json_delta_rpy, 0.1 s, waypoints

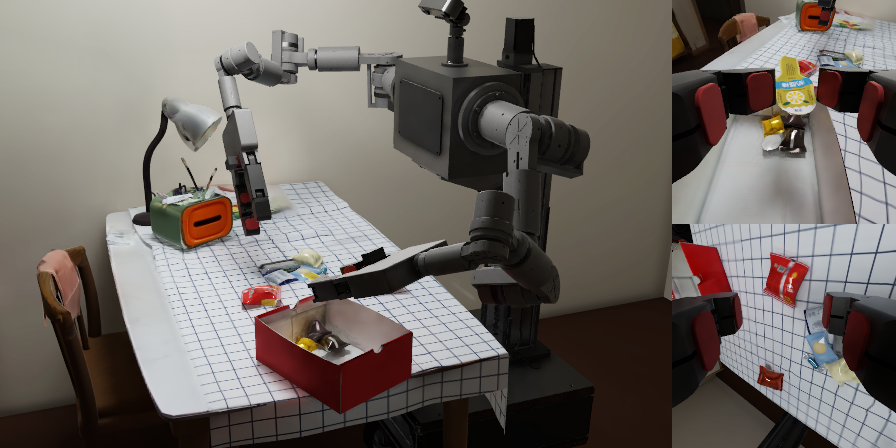R 486 -111 163, -2 59 -81, 2 -81 -59, 106. L 451 333 178, 32 -84 -43, -93 -36 2, 20. Camera 943 1740 851, -32 -88 -34, -94 34 0

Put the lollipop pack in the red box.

{"right": {"position": {"x": 2.2, "y": 0.0, "z": 1.7}, "rotation": {"roll": 0.2, "pitch": -0.2, "yaw": 0.0}}, "left": {"position": {"x": 26.3, "y": 40.5, "z": -112.1}, "rotation": {"roll": 7.7, "pitch": 0.5, "yaw": 5.0}, "grip": 0.10}}
